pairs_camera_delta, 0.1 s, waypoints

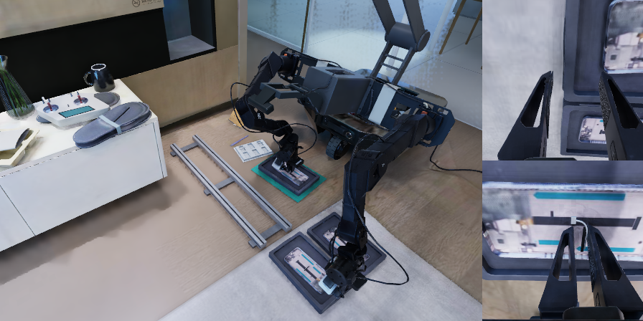R 227 43 1437, 6 72 69, -65 -49 57, 11. L 307 380 951, -1 76 65, -60 -53 60, 33. Camera 1024, 0 -75 -66

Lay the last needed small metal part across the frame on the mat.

R: position x=-3 y=+3 z=+4 rotation rx=+0.2 ry=+0.2 rz=+0.9 grip=-11 | L: position x=+0 y=+0 z=+0 rotation rx=+0.1 ry=-0.2 rz=-0.4 grip=+1
